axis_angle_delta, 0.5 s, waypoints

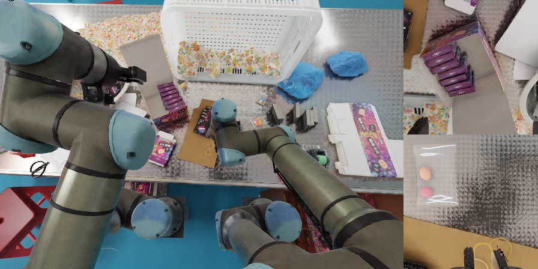R 306 -16 61, 0 0 -100, -100 -1 0, 19. L 372 269 417, 46 1 -89, -2 100 0, 88. Camera 34 38 852, 37 2 -93, 1 -100 -2

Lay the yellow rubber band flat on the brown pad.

right position: 1.5 6.4 -3.8; rotation: 0.01 0.00 1.00 2.0; gripper: 2.1
